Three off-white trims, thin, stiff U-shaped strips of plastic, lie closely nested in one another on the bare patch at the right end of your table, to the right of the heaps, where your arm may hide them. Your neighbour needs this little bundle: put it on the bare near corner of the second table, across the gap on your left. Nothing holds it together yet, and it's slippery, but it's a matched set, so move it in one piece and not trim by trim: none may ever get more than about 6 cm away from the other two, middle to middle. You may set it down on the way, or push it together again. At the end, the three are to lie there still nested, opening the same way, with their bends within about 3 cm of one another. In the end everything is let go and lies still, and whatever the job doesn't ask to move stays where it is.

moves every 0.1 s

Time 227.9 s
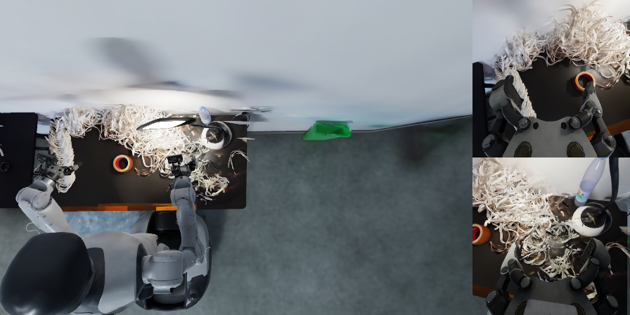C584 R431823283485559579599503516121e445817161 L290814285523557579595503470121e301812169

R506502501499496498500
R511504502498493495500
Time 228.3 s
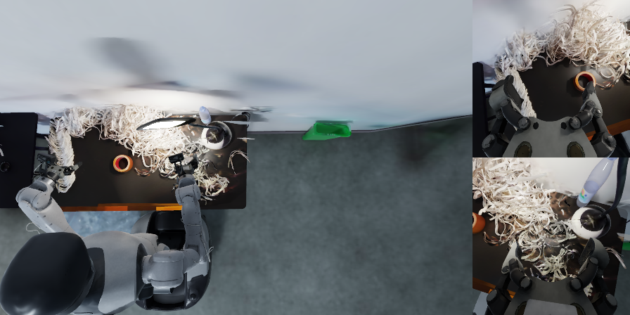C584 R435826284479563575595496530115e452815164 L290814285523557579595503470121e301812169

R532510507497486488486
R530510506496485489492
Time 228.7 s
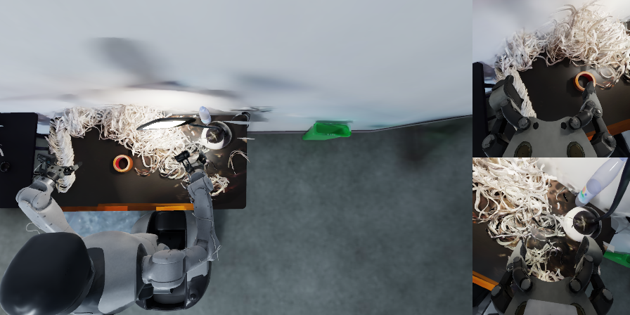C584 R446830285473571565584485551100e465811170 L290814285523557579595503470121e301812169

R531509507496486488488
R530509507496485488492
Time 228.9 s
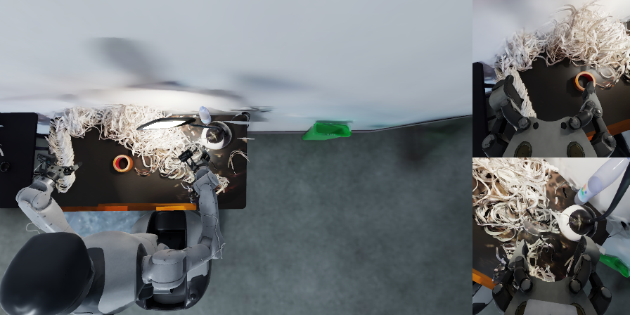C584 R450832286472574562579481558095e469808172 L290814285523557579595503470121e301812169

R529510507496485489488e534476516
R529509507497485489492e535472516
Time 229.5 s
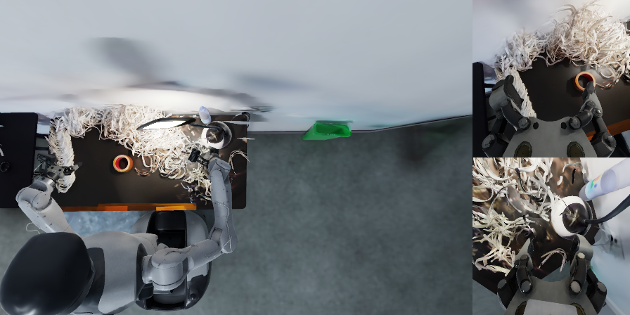C584 R465839289471585544545472585073e486792183 L290814285523557579595503470121e301812169

R534509505495485487489
R536508505496485486492
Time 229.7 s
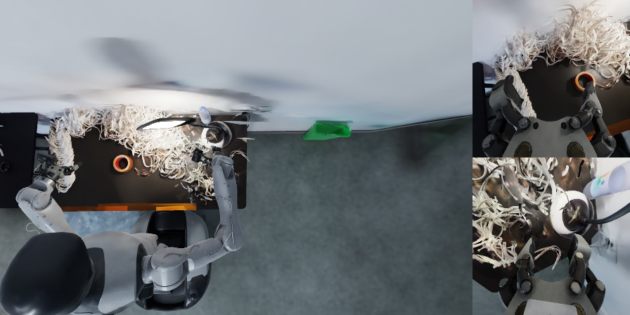C584 R470841290473588538533471590067e493782188 L290814285523557579595503470121e301812169

R536508505496485487488
R535507505496485487492
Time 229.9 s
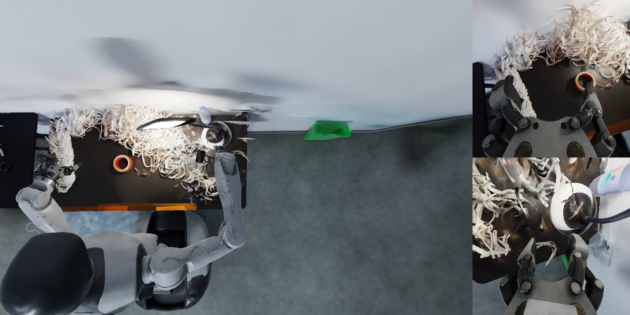C584 R475844291475591532520472594059e496772193 L290814285523557579595503470121e301812169

R534507506496485487489
R532507506497484486492
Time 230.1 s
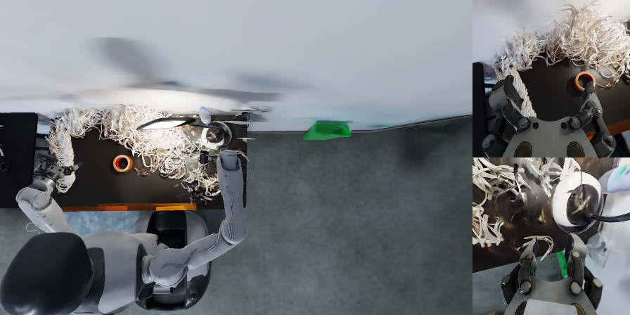C584 R481846291480594527507474596053e496764198 L290814285523557579595503470121e301812169

R529508507497484487490
R522509507496485489493
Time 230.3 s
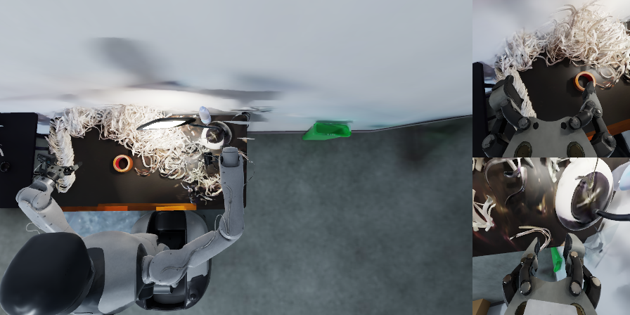C584 R487848292485596523493476597047e495761203 L290814285523557579595503470121e301812169

R520515507496485489500
R518519507497485489500
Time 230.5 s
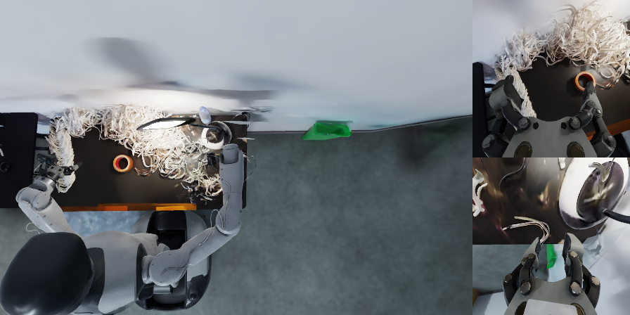C584 R491852293491598519481480596045e492760207 L290814285523557579595503470121e301812169

R510513503498491493500
R506512502498492494500e488495516
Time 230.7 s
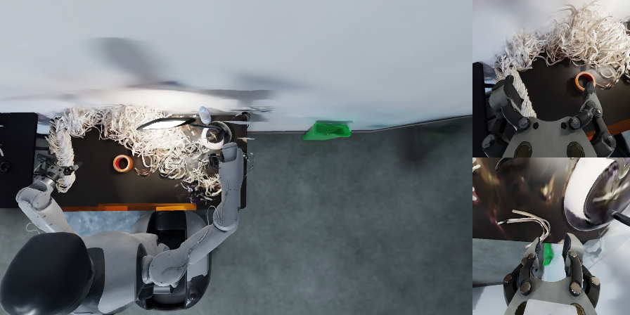C584 R492855293494598517474482595045e490760210 L290814285523557579595503470121e301812169

R507515503497490494500e486496518
R508515502497490493500
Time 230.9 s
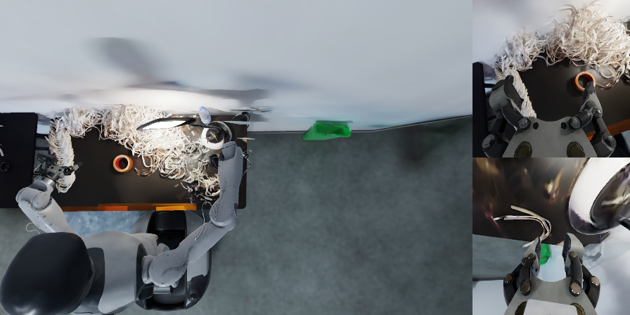C584 R494858294497599515466485593045e487760213 L290814285523557579595503470121e301812169

R504507503499495496500
R502507501499496497500
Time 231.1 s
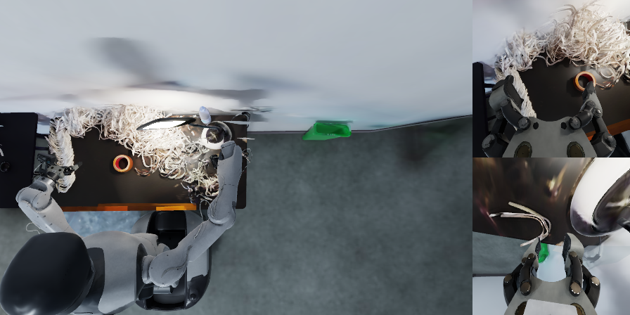C584 R495859294499599514462487592045e486760215 L290814285523557579595503470121e301812169

R504508500498495496500
R503509500498495496500
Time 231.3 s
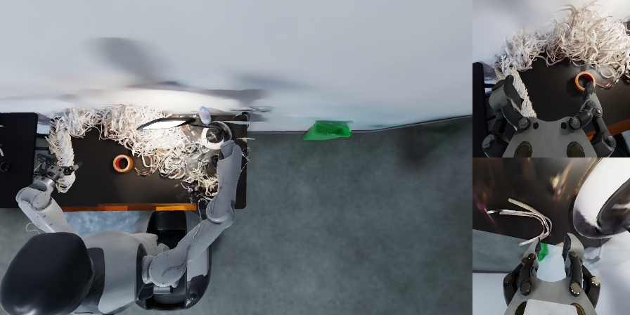C584 R496861294502599513459489590045e484761216 L290814285523557579595503470121e301812169

R502508501499496497500
R502508500499496497500
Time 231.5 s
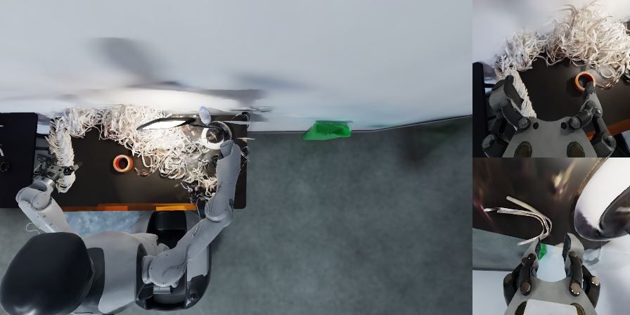C584 R496862294503599512456490589045e483762218 L290814285523557579595503470121e301812169

R503508500499495497500
R502507500499496497500e491499508
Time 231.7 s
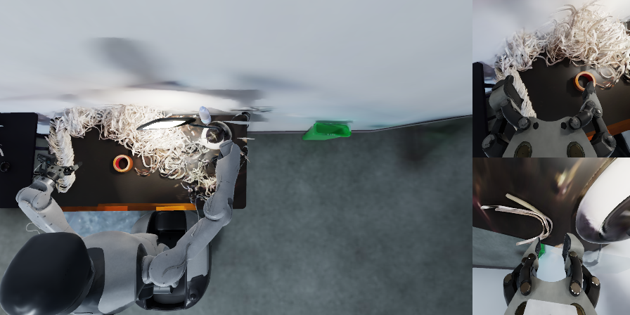C584 R496864294504599512453492588045e482762219 L290814285523557579595503470121e301812169

R501504500e494498506
R502500501
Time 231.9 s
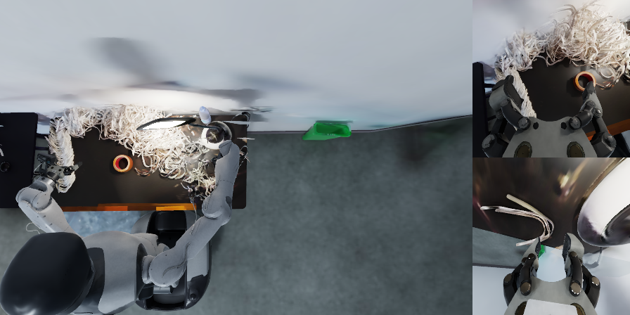C584 R497865294506599511452493587045e481762219 L290814285523557579595503470121e301812169

R501499501
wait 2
R501502500499499500500
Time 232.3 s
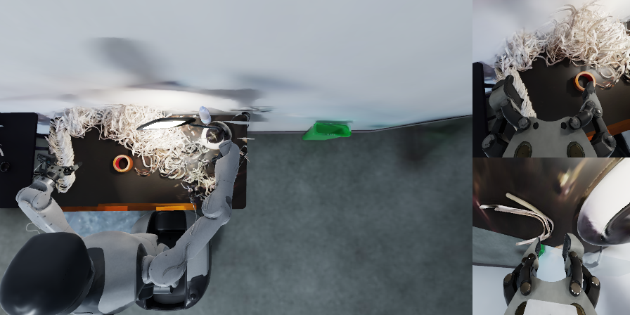C584 R497865294506599511452493587045e480762220 L290814285523557579595503470121e301812169

R502505499
R502506499
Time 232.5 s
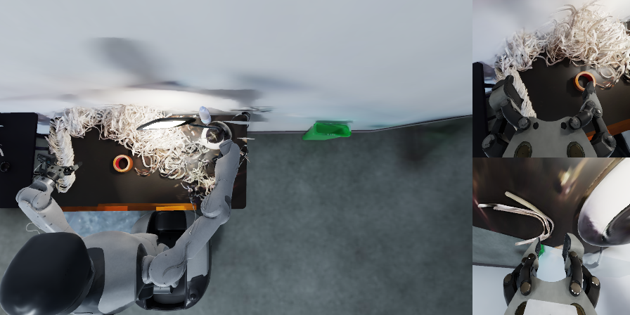C584 R497865294506599511451493587045e480762220 L290814285523557579595503470121e301812169

R501507498499499501500
R501508498
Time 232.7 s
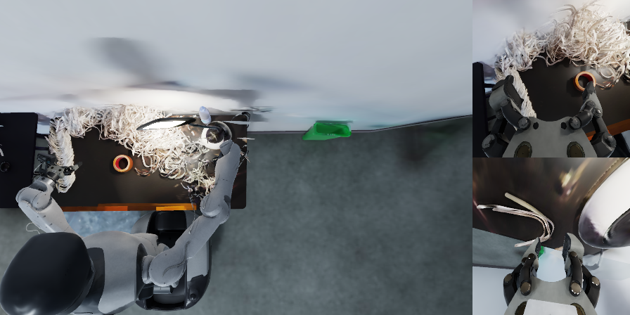C584 R497866294505599511451493587045e479763221 L290814285523557579595503470121e301812169

R502507498
R501507498
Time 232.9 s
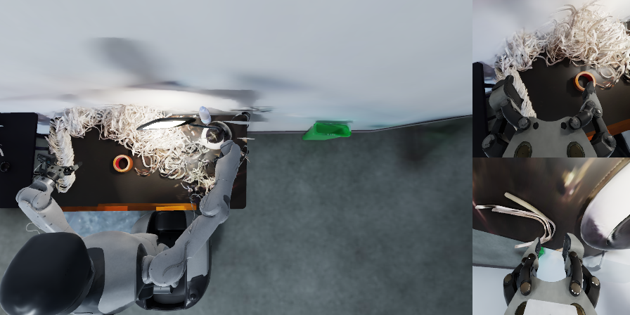C584 R498868294505599510451493587045e478765221 L290814285523557579595503470121e301812169

R501508499499499500500
R501507498
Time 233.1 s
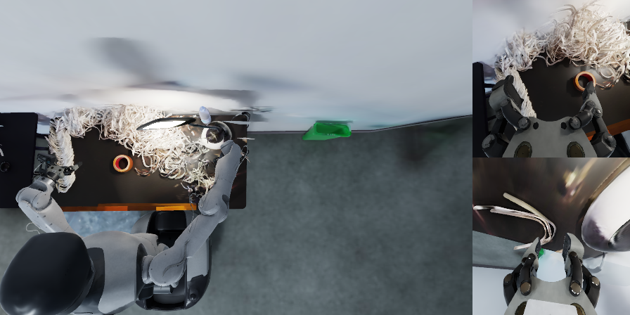C584 R498869294505599510450494586045e477766221 L290814285523557579595503470121e301812169

R500507498
R500508499
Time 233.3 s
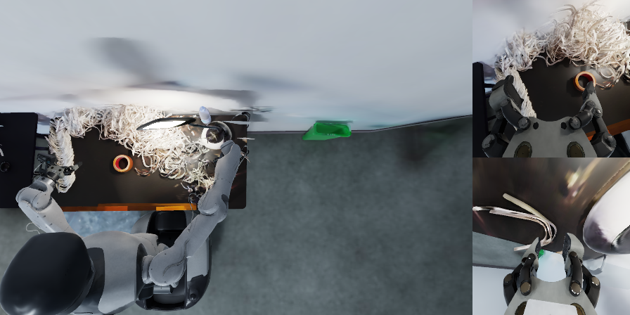C584 R498870294505599510450494586045e476767222 L290814285523557579595503470121e301812169

R500507499
R499507499
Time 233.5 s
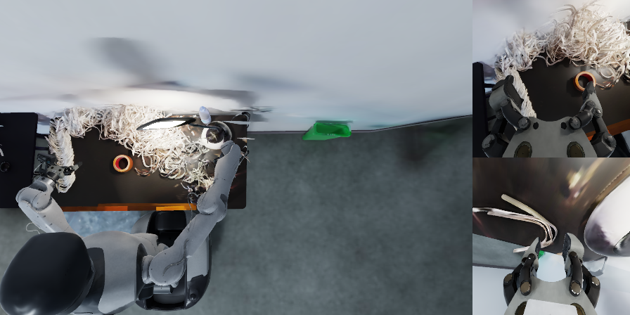C584 R498871293505599510450494586045e475768222 L290814285523557579595503470121e301812169

R499507500
R499507500
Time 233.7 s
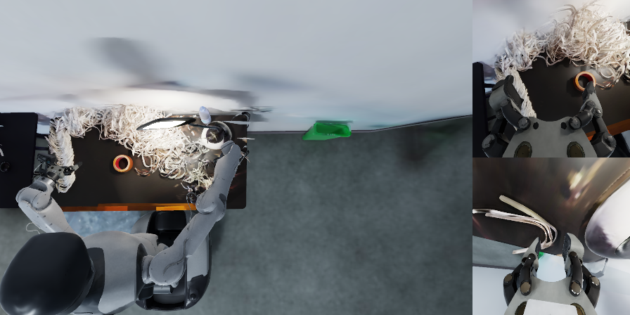C584 R498873294505599510450494586045e473769223 L290814285523557579595503470121e301812169

R499507499
R499507499
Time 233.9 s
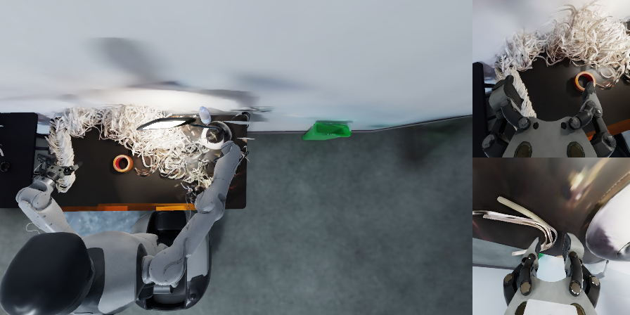C584 R498874294505599510450494586045e472771223 L290814285523557579595503470121e301812169

R499507499
R499507500
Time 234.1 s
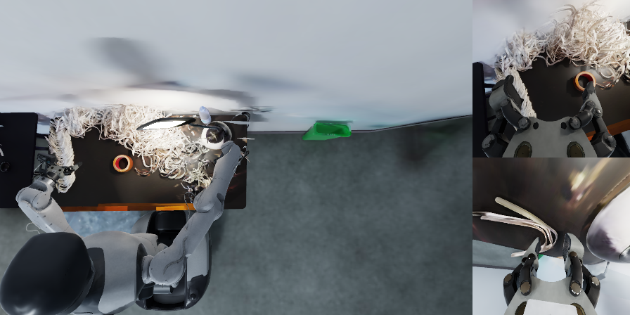C584 R499874294505599510450494586045e470772223 L290814285523557579595503470121e301812169

R499507499
R498507497
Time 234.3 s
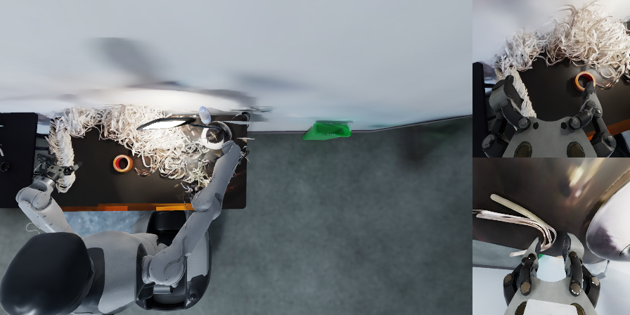C584 R499874295505599511450493587045e469773224 L290814285523557579595503470121e301812169

R500500500500500500500
hold
